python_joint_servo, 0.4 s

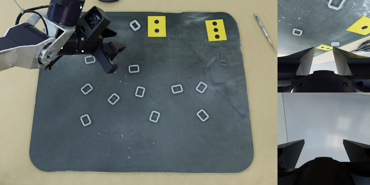R joints 22 2 0 3 32 -8, 233 -359 174, 98 -19 2, 19 97 -12, 88. L joints -33 108 61 -1 17 18, 363 46 53, 38 -60 -70, 85 53 0, 40. Camera -7 -5 706, 35 0 -94, -1 -100 -1
right.servo_j([0.379, 0.028, 0.006, 0.047, 0.564, -0.138])
right.gripper.move(0.088)
left.servo_j([-0.574, 1.880, 1.072, -0.022, 0.297, 0.308])
left.gripper.move(0.040)

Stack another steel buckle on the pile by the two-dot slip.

left.servo_j([-0.579, 1.662, 0.802, 0.038, 0.327, 0.336])
left.gripper.move(0.041)
